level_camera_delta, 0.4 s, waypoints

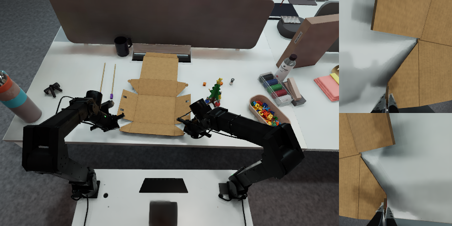R 97 821 426, -38 90 22, 86 43 -26, 3. L -216 822 444, 41 90 17, 89 -43 15, 2. Camera 871, 2 84 54, 100 -3 0

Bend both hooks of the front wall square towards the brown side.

R498499502500494485497 L502498502502506515498
